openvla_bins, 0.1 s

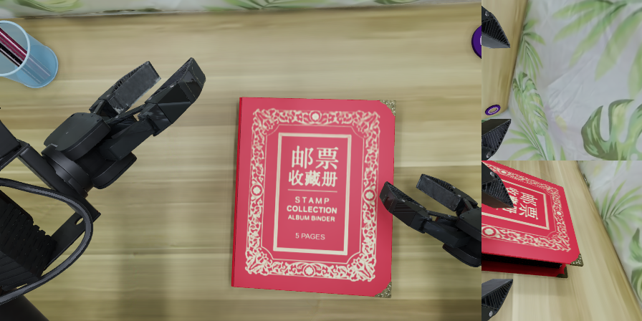R 255 34 620, -51 -49 70, 84 -11 54, 88. L -71 -105 439, 59 -71 39, 66 15 -73, 87. Camera 720, -4 -6 -100

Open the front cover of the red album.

126 131 130 123 123 131 195 134 135 129 117 131 132 195
